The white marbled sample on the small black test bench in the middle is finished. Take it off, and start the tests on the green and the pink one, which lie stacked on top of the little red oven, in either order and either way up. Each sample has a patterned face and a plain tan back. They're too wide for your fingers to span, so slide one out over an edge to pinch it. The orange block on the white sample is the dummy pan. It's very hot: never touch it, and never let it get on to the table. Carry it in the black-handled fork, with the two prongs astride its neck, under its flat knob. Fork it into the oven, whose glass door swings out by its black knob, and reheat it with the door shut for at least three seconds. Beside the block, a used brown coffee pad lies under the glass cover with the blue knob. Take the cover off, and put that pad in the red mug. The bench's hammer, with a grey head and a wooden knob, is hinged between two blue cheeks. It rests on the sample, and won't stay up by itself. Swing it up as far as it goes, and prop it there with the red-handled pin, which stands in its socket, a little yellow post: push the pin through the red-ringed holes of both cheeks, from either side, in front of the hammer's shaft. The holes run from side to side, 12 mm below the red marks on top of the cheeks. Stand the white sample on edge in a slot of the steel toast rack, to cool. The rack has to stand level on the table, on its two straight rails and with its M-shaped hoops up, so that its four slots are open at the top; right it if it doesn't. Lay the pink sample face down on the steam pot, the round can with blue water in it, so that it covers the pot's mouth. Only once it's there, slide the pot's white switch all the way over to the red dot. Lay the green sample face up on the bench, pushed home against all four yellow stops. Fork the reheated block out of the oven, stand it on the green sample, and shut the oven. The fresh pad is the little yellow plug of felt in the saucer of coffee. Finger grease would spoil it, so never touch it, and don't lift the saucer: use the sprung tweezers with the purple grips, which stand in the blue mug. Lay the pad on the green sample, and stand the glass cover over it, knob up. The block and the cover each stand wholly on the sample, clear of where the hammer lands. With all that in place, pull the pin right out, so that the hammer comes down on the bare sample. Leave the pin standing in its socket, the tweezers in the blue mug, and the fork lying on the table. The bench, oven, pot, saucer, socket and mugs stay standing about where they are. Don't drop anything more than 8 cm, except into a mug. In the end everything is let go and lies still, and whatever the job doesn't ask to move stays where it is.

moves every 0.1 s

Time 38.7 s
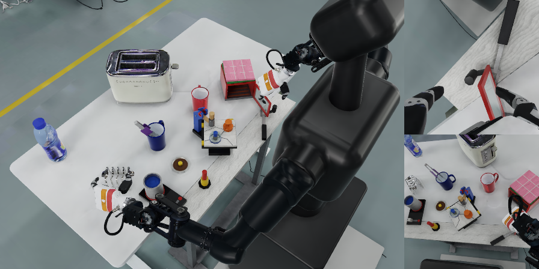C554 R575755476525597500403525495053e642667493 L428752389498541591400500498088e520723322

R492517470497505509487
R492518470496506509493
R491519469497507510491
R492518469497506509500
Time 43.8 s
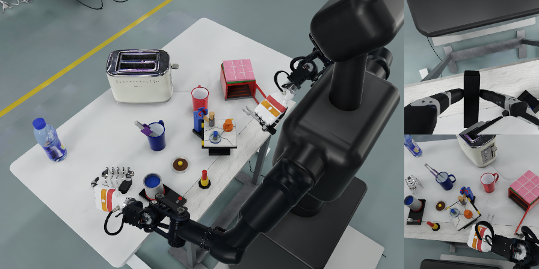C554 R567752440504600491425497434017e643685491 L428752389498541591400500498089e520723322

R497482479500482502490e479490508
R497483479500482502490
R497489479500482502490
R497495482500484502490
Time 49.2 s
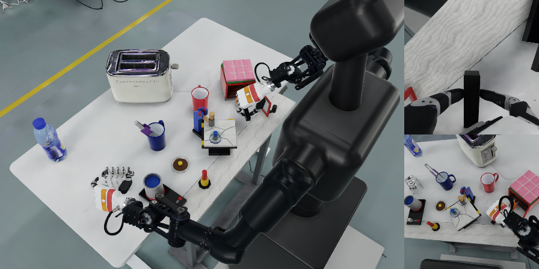C554 R550768472497599490401495484017e635687493 L428752389498541591400500498089e520723322

R494501537
R493500537
R495506524
R497511513
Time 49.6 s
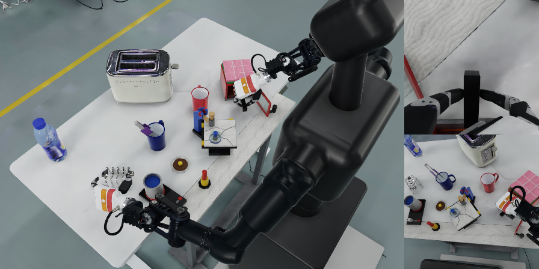C554 R548770484496600491401495485017e634686493 L428752389498541591400500498089e520723322

R499513501
R501513498
R502507487
R503503480
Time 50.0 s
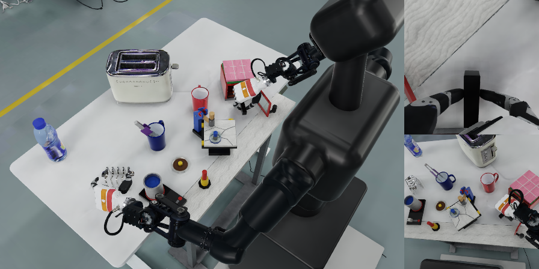C554 R548774481496600491401495485017e633689492 L428752389498541591400500498089e520723322

R504501470
R506501465e505511496
R504501475e504509496
R503490478499499500490
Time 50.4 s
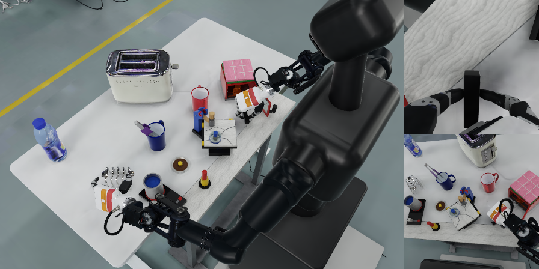C554 R550773470496600491401495485017e634691492 L428752389498541591400500498089e520723322

R504479476
R507486478500490501490
R509498487500483501490
R511505494501482500490
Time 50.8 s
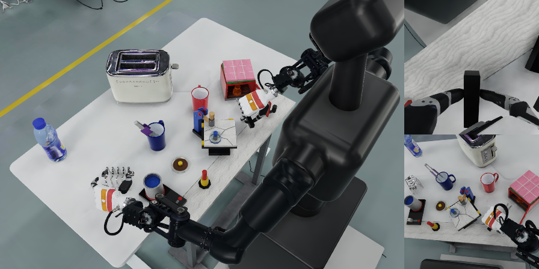C554 R554770462497599490405494469017e636689492 L428752389498541591400500498089e520723322

R511505494501482500490
R511505494500482500490
R510505494500482500490
R510505495501482500490
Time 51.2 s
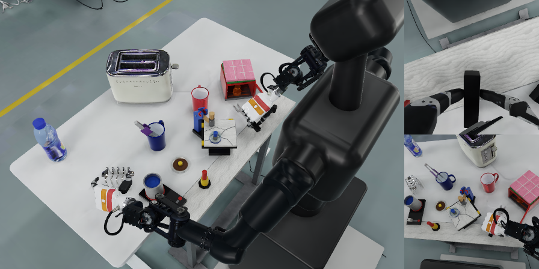C554 R558772458500599489417494444017e635687493 L428752389498541591400500498089e520723322

R510505494501481500490
R508509494500484500490
R506511496500488500490
R505511497501491500490e487498502
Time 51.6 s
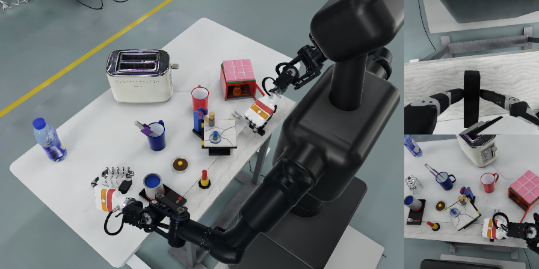C554 R562776456503599490431495428017e632687493 L428752389498541591400500498089e520723322

R502509499501496500490e488497502
R499507501
R498507501
R499507500
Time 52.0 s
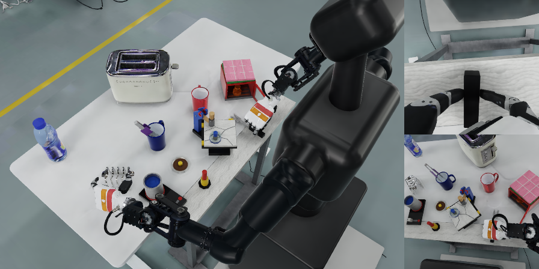C554 R562779456503600491432495427017e629687493 L428752389498541591400500498089e520723322

R501508500
R501507500e490497501
R500504500500500500522e490495502
R499500501500499500522
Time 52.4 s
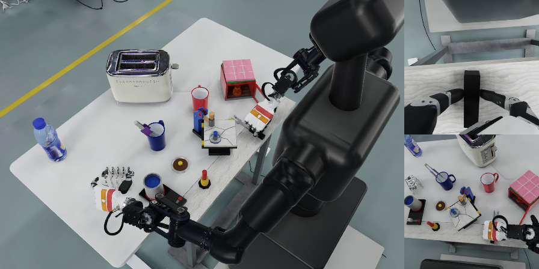C554 R562781456503599490432495427021e626687493 L428752389498541591400500498089e520723322

R499500501500500500511
R500500501500500500505
hold
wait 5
R500482500
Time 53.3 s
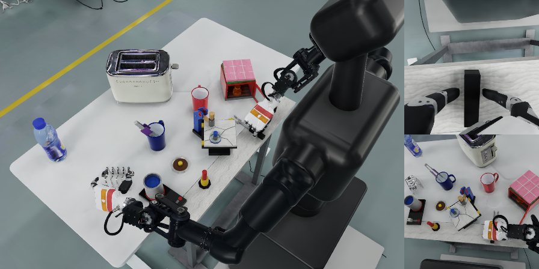C554 R563780456503599490432495427027e627686494 L428752389498541591400500498089e520723322

R500465501
R505461509501508501513
R513466516501516500513
R518474518500518499524
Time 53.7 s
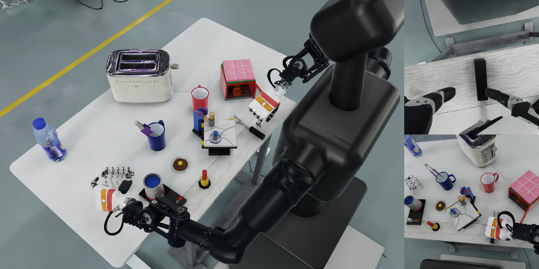C554 R566766460502599490422495437041e637676494 L428752389498541591400500498089e520723322

R517479518500518499520
R519484518500518499525
R519486518500518499519
R519487518500519499520
